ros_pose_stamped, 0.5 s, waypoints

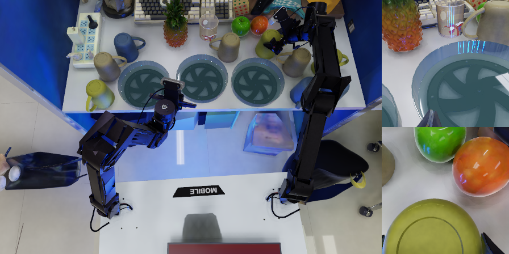R 598 -332 84, 47 49 -74, 72 -70 0, 77. L 413 45 80, 90 -33 -27, -34 -94 2, 0. Camera -35 27 925, 32 -2 -95, -7 -100 0
right_pose: {position: {x: 0.5978, y: -0.3321, z: 0.0839}, orientation: {x: -0.859, y: -0.361, z: -0.334, w: 0.143}}
right_gripper: {position: 0.0773}
left_pose: {position: {x: 0.4128, y: 0.0451, z: 0.0795}, orientation: {x: 0.786, y: -0.133, z: 0.593, w: 0.110}}
left_gripper: {position: 0.0000}

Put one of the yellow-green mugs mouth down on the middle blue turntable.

right_pose: {position: {x: 0.5974, y: -0.3303, z: 0.1131}, orientation: {x: -0.858, y: -0.362, z: -0.337, w: 0.138}}
right_gripper: {position: 0.0648}
left_pose: {position: {x: 0.4122, y: 0.0421, z: 0.0680}, orientation: {x: 0.785, y: -0.132, z: 0.595, w: 0.110}}
